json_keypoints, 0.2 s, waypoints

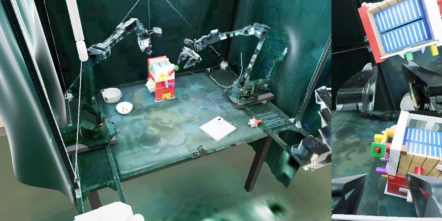R 187 -120 232, -18 83 -53, 97 23 2, 54. L 274 65 317, 17 -41 -90, -92 25 -29, 36. Camera -1021 484 936, 73 -30 -62, -38 -93 0
{"right": {"points": [208.4, -218.9, 296.1, 150.5, -127.9, 231.7, 223.0, -111.1, 233.2]}, "left": {"points": [253.5, 113.6, 424.5, 248.6, 72.0, 308.7, 299.9, 57.9, 325.0]}}

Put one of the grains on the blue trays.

{"right": {"points": [196.1, -216.5, 317.8, 129.9, -133.1, 251.0, 200.7, -108.2, 254.1]}, "left": {"points": [251.0, 134.9, 428.0, 243.9, 102.4, 309.3, 295.8, 85.1, 324.5]}}
